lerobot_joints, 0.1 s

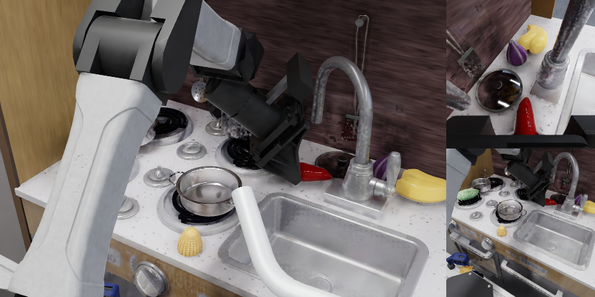R joints 11 137 102 -35 47 66, 517 0 83, 37 -68 -63, -89 -46 -3, 29. Camera -161 -281 584, 72 44 -53, 52 -86 0
{"j1.pos": 10.9, "j2.pos": 137.0, "j3.pos": 102.2, "j4.pos": -34.8, "j5.pos": 47.5, "j6.pos": 65.5, "grip.pos": 39}

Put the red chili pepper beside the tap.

{"j1.pos": 10.9, "j2.pos": 136.8, "j3.pos": 102.1, "j4.pos": -34.6, "j5.pos": 47.4, "j6.pos": 65.6, "grip.pos": 61}
